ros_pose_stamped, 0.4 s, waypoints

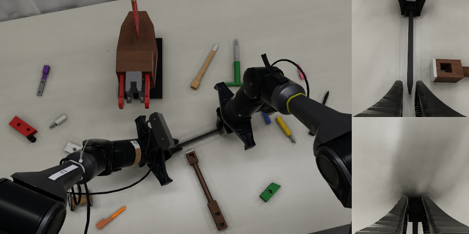R 345 -134 15, -7 25 -97, -97 -26 0, 14. L 313 -11 17, 19 -70 -69, -97 -26 0, 13. Camera 76 18 904, 33 -4 -94, -13 -99 0
right_pose: {position: {x: 0.3448, y: -0.1342, z: 0.0150}, orientation: {x: -0.787, y: 0.603, z: 0.105, w: 0.080}}
right_gripper: {position: 0.0137}
left_pose: {position: {x: 0.3125, y: -0.0109, z: 0.0174}, orientation: {x: 0.728, y: -0.561, z: 0.313, w: 0.238}}
left_gripper: {position: 0.0133}

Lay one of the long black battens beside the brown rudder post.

right_pose: {position: {x: 0.3419, y: -0.1212, z: 0.0150}, orientation: {x: -0.787, y: 0.602, z: 0.106, w: 0.081}}
right_gripper: {position: 0.0000}
left_pose: {position: {x: 0.3124, y: -0.0108, z: 0.0174}, orientation: {x: 0.728, y: -0.561, z: 0.313, w: 0.238}}
left_gripper: {position: 0.0128}
